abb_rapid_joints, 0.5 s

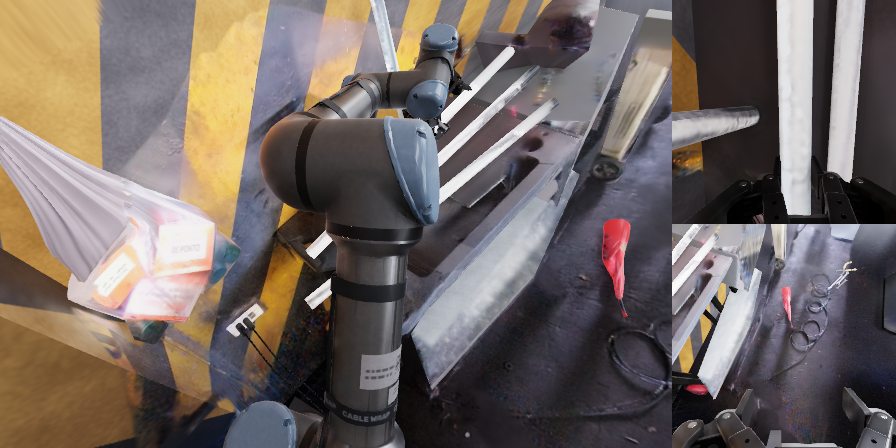R joints -72 -54 -113 -77 81 15, 376 -311 396, 46 -2 -89, 1 -100 3, 88. L joints -78 -135 -65 -62 101 27, 808 336 77, 10 21 -97, -24 -94 -23, 31. Camera 72 8 736, 44 48 -76, 49 -84 -24
T_ROB_R: MoveAbsJ [-71.6,-53.7,-112.9,-77.3,80.6,14.9], vmax, fine, tool0;
T_ROB_R: g_MoveTo 87.6;
T_ROB_L: MoveAbsJ [-78.0,-135.0,-64.6,-61.8,101.1,27.2], vmax, fine, tool0;
T_ROB_L: g_MoveTo 31.5;

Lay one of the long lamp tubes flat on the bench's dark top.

T_ROB_L: MoveAbsJ [-77.8,-135.9,-64.3,-62.5,100.8,27.4], vmax, fine, tool0;
T_ROB_L: g_MoveTo 0.5;
